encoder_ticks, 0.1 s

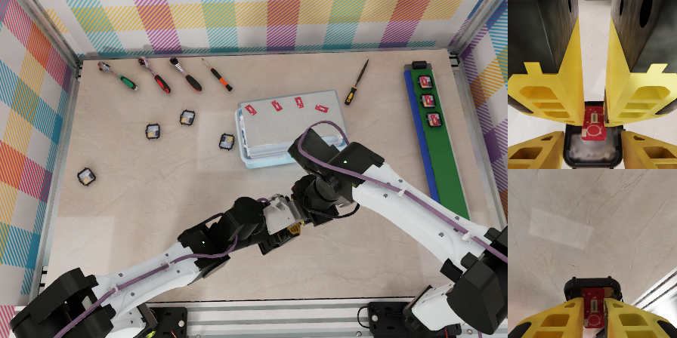R joints 42 97 79 -65 -16 109, 221 -57 127, -11 28 -95, -93 -37 0, 13. L joints -53 83 36 15 12 7, 212 -33 117, 33 -79 -52, -92 -39 1, 37. Camera 28 38 902, 36 1 -93, -2 -100 -2
2521,3153,2942,1305,1862,3290,13,1447,2991,2457,2218,2184,2129,37

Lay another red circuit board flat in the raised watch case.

2527,3154,2938,1316,1866,3297,0,1447,2991,2457,2218,2184,2129,0
